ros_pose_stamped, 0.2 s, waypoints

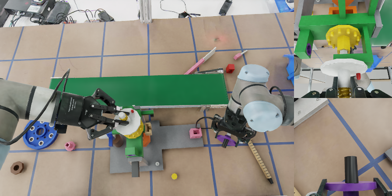R 321 -300 50, -44 4 -90, 51 84 -21, 72. L 337 60 322, -3 -85 -53, 100 -4 0, 21. Camera 179 -22 807, 41 3 -91, -2 -100 -5
right_pose: {position: {x: 0.3214, y: -0.3005, z: 0.0498}, orientation: {x: -0.283, y: -0.932, z: 0.044, w: 0.220}}
right_gripper: {position: 0.0724}
left_pose: {position: {x: 0.3372, y: 0.0604, z: 0.3220}, orientation: {x: 0.630, y: 0.606, z: -0.348, w: 0.338}}
left_gripper: {position: 0.0212}

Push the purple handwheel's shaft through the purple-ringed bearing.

right_pose: {position: {x: 0.3147, y: -0.2997, z: 0.0539}, orientation: {x: -0.146, y: -0.911, z: -0.018, w: 0.386}}
right_gripper: {position: 0.0324}
left_pose: {position: {x: 0.3372, y: 0.0607, z: 0.3221}, orientation: {x: 0.630, y: 0.606, z: -0.348, w: 0.338}}
left_gripper: {position: 0.0000}
